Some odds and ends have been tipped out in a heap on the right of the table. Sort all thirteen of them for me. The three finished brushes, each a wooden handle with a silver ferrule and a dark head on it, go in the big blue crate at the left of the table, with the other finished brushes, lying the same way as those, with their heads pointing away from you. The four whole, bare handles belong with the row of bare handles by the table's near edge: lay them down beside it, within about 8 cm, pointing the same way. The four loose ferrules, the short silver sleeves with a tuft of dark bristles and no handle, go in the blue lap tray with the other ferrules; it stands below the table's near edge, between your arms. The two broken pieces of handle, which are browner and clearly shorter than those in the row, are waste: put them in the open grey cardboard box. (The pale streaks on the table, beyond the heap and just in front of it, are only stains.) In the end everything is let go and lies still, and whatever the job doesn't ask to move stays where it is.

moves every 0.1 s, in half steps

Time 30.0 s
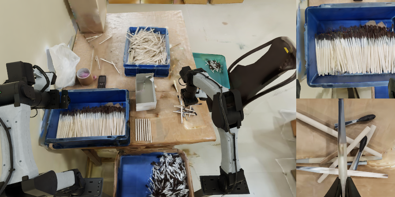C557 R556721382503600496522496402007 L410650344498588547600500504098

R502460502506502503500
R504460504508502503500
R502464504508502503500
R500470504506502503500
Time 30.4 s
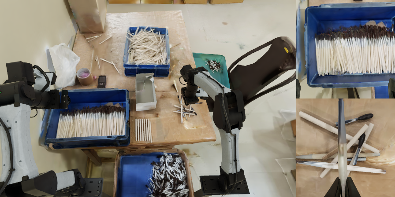C557 R556717382502600499521498402007 L410650344498588547600500504098

R502486502
hold
R502508498
R502508498
R502508498
R500508498
R500508498
R500508498
R500508498
R500506498
R498508498
R487500491500492504500
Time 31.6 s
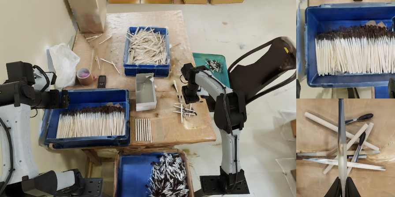C557 R556715383501600500520499402007 L410650344498588547600500504098

R475492486501486508500
R439466468506466519500
R407436459515448530500
R372404448526430539500
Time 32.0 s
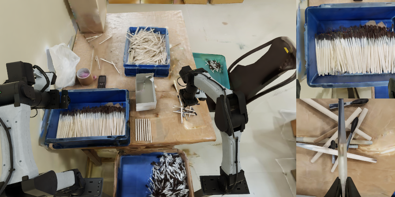C557 R549714376494600498533500406007 L410650344498588547600500504098

R353390444534420545500
R347394443538418546500
R347406445538418546500
R340424453540424542500
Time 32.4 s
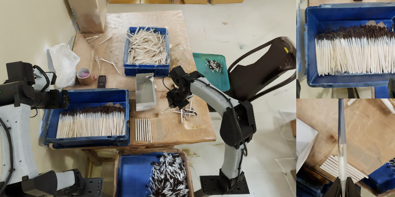C557 R527699366473596507564523427007 L410650344498588547600500504098

R331436462542430540500
R320452475543440538500
R314462488543448538500
R311472500543456536500
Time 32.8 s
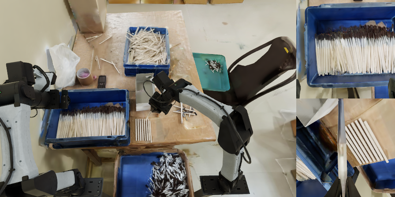C557 R502694358456589511577544454007 L410650344498588547600500504098

R306482512543460534500
R302488515545464534500
R302484515545466534500
R302478513547468535500
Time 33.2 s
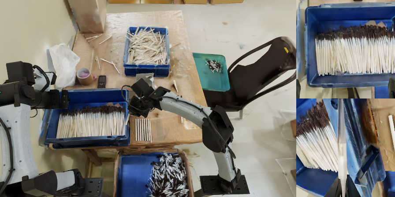C557 R474697356443581514578559477007 L410650344498588547600500504098

R302472515551470535500
R306478514551470533500
R308486510551472531500
R346526513542478522500
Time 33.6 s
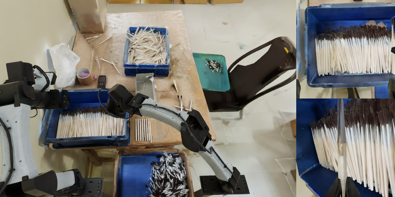C557 R445698356430569519571571501007 L410650344498588547600500504098

R384566513531482513500
R432590514518490502500
R458592516512494497500
R472570517510496499500
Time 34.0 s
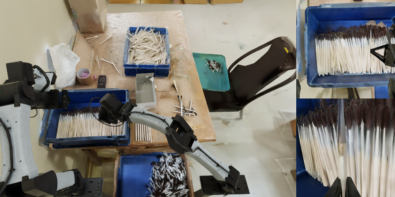C557 R436715356432571517573568507007 L410650344498588547600500504098

R475548514510496503500
R475524514512496505500
R475510512511496507500
R475496514511496509500
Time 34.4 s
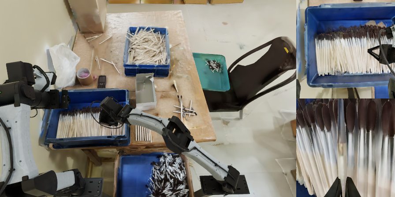C557 R436722356434573517575566507007 L410650344498588547600500504098

R477492512511496509500
R479490510509496509500
R481492508509496509500
R481494508509498507500
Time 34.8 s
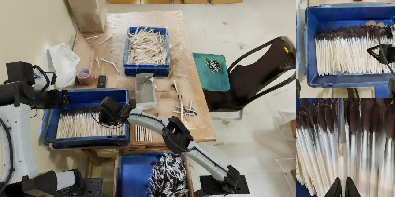C557 R435722357433572517574567508007 L410650344498588547600500504098

R481494508509498507500
R483494508507498507500
R487494505506498505500
R492494503504498504500
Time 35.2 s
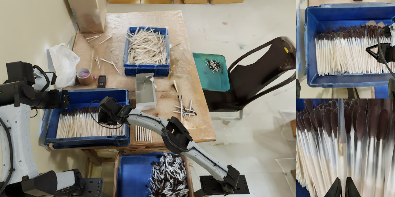C557 R433722358431570518573568511007 L410650344498588547600500504098

R494494499
R498496500502500502514
R500498498500500500512
R502502498500500498507
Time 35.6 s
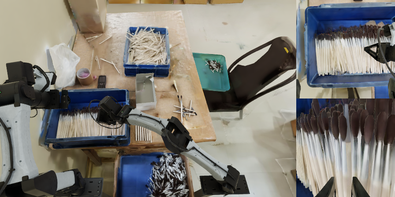C557 R432721358430569519571569512020 L410650344498588547600500504098

R504504498
R504504498
R504504498
R504504498
R504504498
R504502498
R504502498
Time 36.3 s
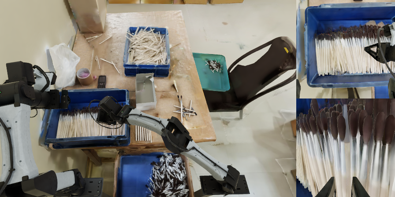C557 R433721358431569519572569512020 L410650344498588547600500504098

hold
hold
hold
hold
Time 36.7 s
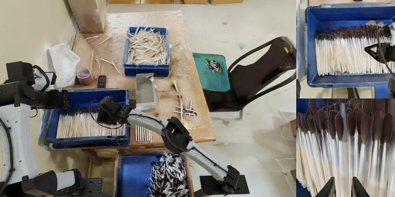C557 R433721358431570519572568512020 L410650344498588547600500504098

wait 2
R498496500
R498496500
R500480500500500504500
R500462498501500506500
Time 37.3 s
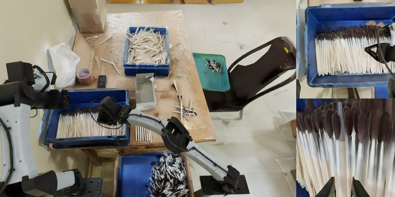C557 R433722358431570519573568512019 L410650344498588547600500504098

R500420496503502510500
R499376494506502517500
R504338498510502521500
R510314501512504523500
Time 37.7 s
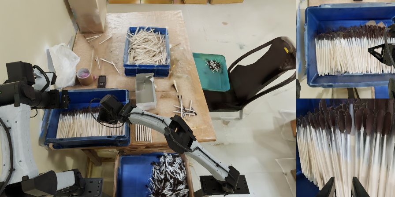C557 R435712357430568520571569512019 L410650344498588547600500504098

R560344506507504513500
R608390506502504500500
R651442512497502486500
R664466524498502484500
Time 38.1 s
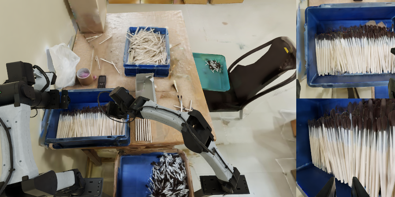C557 R453698357433571522574566511019 L410650344498588547600500504098

R667478522498500480500
R666482510496496480500
R661480501496494480500
R665480500494492477500
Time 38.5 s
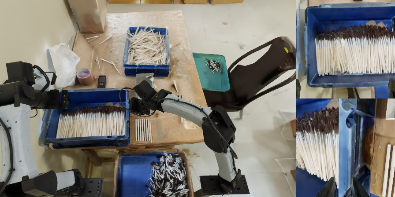C557 R482699361444580521583556507019 L410650344498588547600500504098

R667486500494494475500
R669492500493494473500
R669510500491494467500
R667522502489492465500
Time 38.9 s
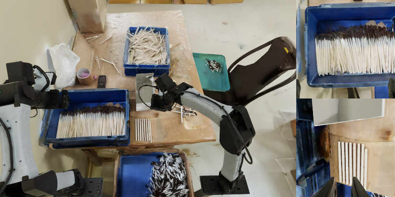C557 R509699365457588519590543504019 L410650344498588547600500504098

R664542508488494457500
R663556514489494451500
R651564518489496449505
R639574521489496449505
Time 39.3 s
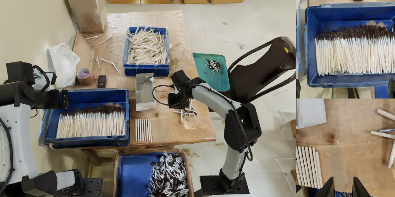C557 R533705370477596517597523502022 L410650344498588547600500504098

R617578515486496452500
R599570514488496459500
R572546507491496469500
R552530505492498477500
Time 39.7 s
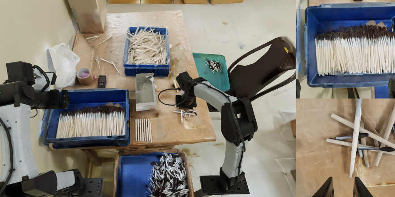C557 R547715373495599513600505503024 L410650344498588547600500504098

R530518499493498485500
R518512498495500491500
R510508497494500495500
R508508497494502495500
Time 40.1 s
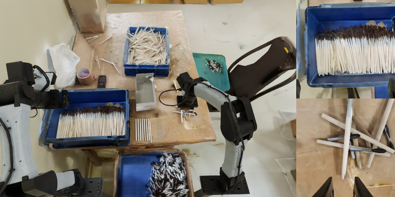C557 R549716373498599513600501504024 L410650344498588547600500504098

R508508497494502495500
R508508497494502497500
R506504499
R502500500
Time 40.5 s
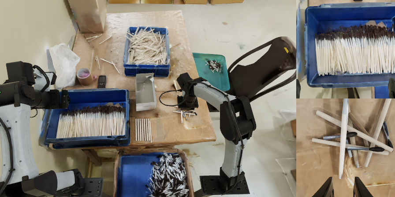C557 R551717373500599510600500503024 L410650344498588547600500504098

hold
hold
hold
hold
R496514500494506499500
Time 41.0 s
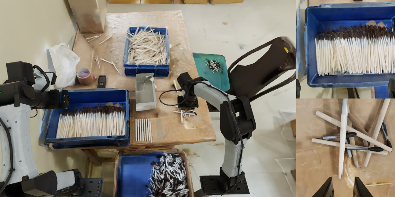C557 R551717373500599510600500503024 L410650344498588547600500504098

R494526501488512501500
R494550499484514500500
R494566495480516502500
R497558492486514503500
